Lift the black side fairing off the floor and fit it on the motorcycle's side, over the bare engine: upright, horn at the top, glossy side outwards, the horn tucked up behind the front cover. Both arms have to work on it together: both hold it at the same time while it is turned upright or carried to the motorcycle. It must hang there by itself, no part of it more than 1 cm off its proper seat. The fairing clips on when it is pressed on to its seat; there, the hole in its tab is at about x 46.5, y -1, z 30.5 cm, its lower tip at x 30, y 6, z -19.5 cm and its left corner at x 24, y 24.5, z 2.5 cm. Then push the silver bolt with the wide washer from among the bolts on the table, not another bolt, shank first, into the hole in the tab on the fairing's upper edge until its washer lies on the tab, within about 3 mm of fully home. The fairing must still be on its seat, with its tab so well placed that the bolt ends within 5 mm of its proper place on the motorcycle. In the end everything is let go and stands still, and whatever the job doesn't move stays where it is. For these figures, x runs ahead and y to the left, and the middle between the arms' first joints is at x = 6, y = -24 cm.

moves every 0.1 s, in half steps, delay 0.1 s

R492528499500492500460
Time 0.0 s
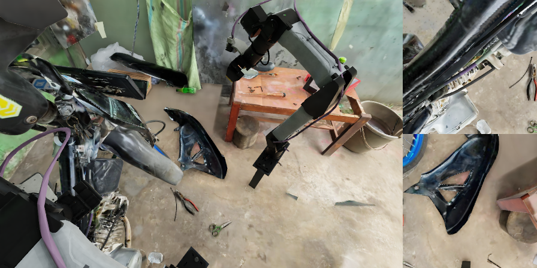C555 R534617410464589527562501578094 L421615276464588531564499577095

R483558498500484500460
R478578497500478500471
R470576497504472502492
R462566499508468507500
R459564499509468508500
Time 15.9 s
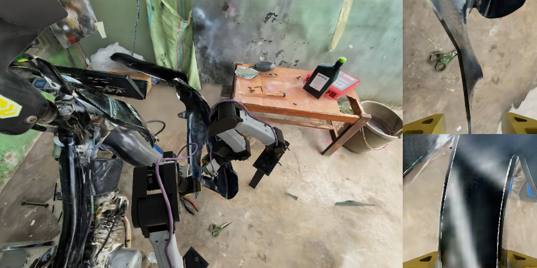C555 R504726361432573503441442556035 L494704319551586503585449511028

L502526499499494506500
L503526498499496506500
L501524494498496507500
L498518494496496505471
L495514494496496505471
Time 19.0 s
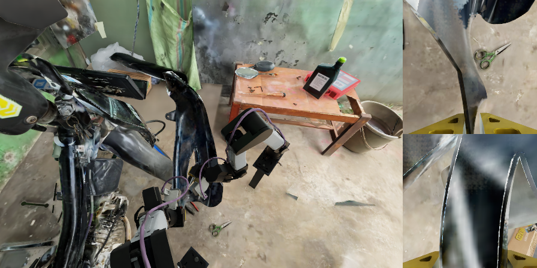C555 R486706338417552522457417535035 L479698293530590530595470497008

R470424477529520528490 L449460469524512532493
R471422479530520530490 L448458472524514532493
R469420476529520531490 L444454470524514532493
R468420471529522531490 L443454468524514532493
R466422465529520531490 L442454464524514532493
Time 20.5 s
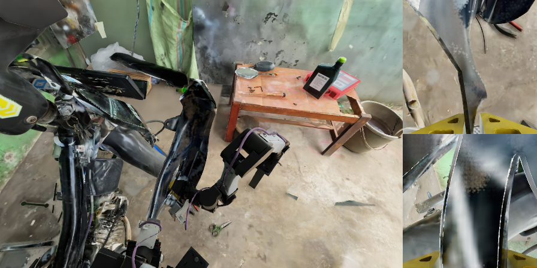C555 R466680316408506539497400507035 L456683272499582557598511486008

R492470489508510507490 L476472495508504511493
R492472489508510507490 L476474495508504511493
R492474489508510507490 L476474495508504511493
R494476492505510506490 L479476499507504510493
R496478495505508504490 L484478502506504508493
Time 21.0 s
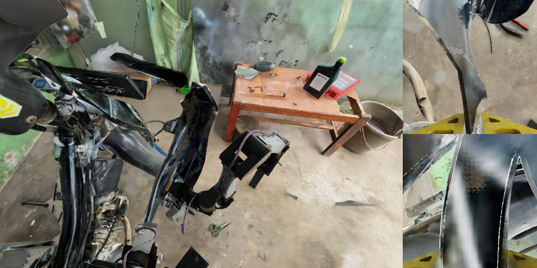C555 R464678314408502540500400505035 L453682270497581558598514485008

R500482497504508502490 L488480504506502508493
R499484498502508503490 L488480504505502506493
R500484500502508503490 L488482504505502506493
R500484500502508503490 L486482505505502506493
R500486500504506502490 L489484506505500506493
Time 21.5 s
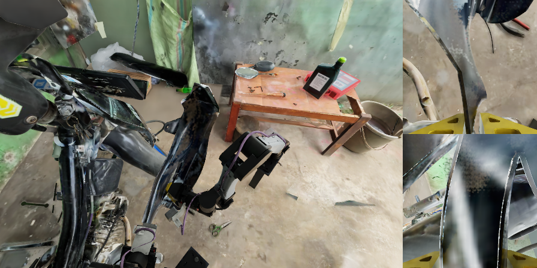C555 R464677314409501541501400504035 L453681269497581559598515484007

R500492500 L491490504504500505493
R500496500 L494494502
L496496501
L496498501
L496498501
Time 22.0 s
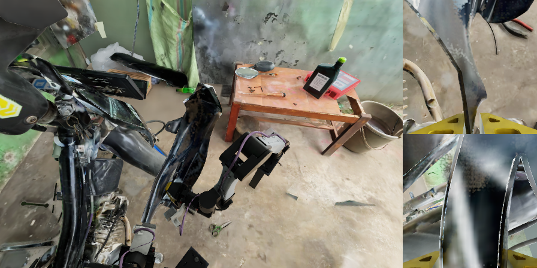C555 R464675314410499543502400503035 L452680270496580560597517483007

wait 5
L498498501500498500533
L498498501500498500533
L500498503501502502524
R497508492502496496490 L502496509505508504500
R494510489504494495490 L503494510506510505500
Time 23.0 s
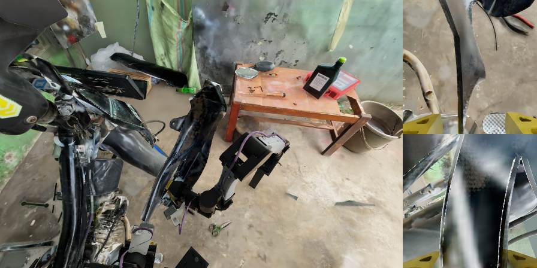C555 R465674315411498546505400504035 L451681268495582557598515488039

R494510489504494495490 L504494509506510505500
R496510491505494494490 L503494508506508505500
R498510494505496494490 L503496508507506502500
R498508494504496495490 L503496508506504501500
R499504496 L504498505
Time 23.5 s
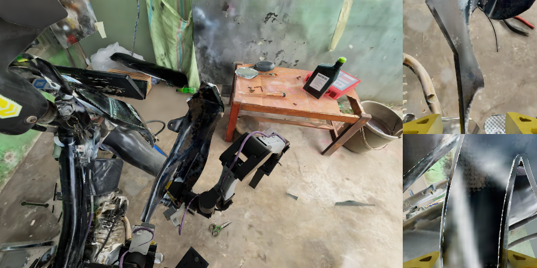C555 R464675314411499545503400503035 L452680269495581559598517485039

hold
hold
R501496502
R501496502
R501496502 L503474488
R501496502 L505446476
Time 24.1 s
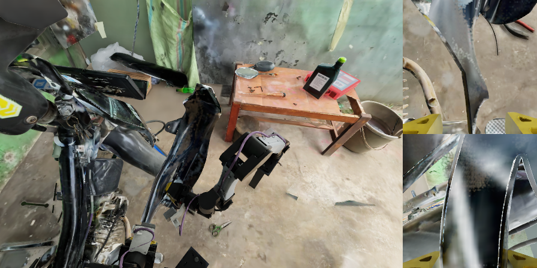C555 R464676314410500544501400503035 L452680270495580560597517485039

R501496502 L507426472
R501496502 L509418473501500494500
R501496502 L519424475502498489500
R501496502 L511430482505484484500
R501496502 L504438489509474478500
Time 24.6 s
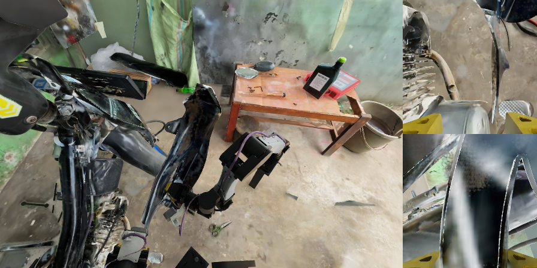C555 R464676314410500544501400503035 L448663263487579559597522492039

R501496502 L495446496512464476500
L484450499513456475500
R500496500 L476452501513452475500
L468452501515448476500
L469450499516448475500
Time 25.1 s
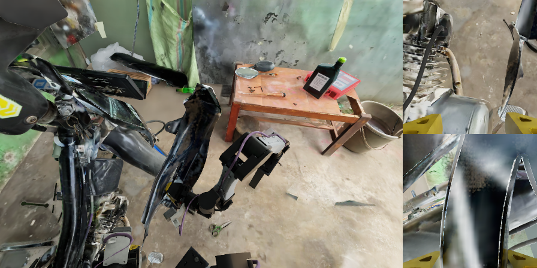C555 R464676314410500544501400503035 L444654263481577561598515512039

L468448497517446477500
L468444494520448477500
L470442493521448479500
L472442493523448477500
L475440494523450477500
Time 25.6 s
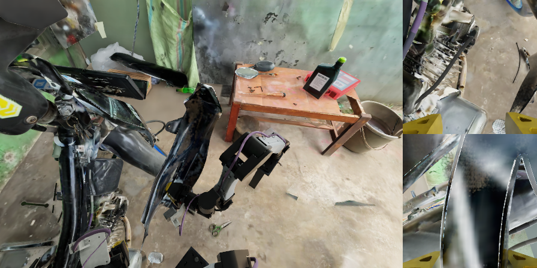C555 R464676314410500544501400503035 L438643262470573561591503541039

L478440494523450477500
L477438493523450477500
R494492482503494498490 L481438492526450478500
R488488461508488497490 L483438491529450478500
R480482445511484494490 L484438489529452478500
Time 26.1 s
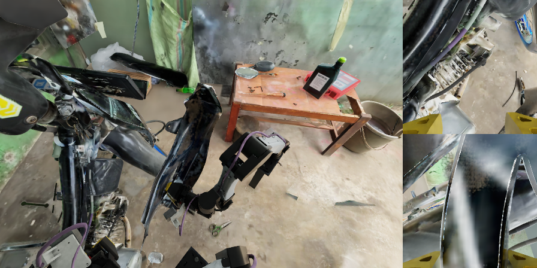C555 R464676313410500543501400503035 L433631260459568561575488565039

R472478433514482492490 L486438491531454479500
R466476428516480491490 L486436491533456480500
R467478430518480491490 L487438490533456480500
R465480431520482490490 L488438491533456480500
R464482432521482491490 L490436493533456480500
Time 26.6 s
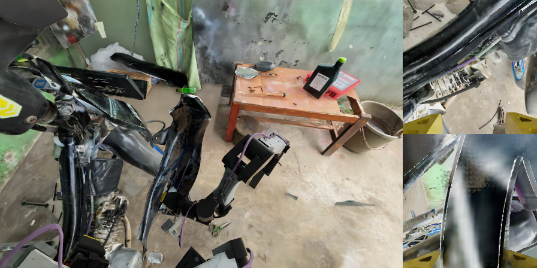C555 R460674302406501534498400498035 L431619258448561560554470578039

R458484434523482490490 L492436496535456481500
R456492438523482490490 L494436495535456481500
R452502441523482487490 L495436494538458481500
R451510442525482486490 L497434492538460484500
R463522458520486487490 L498454494529470488500
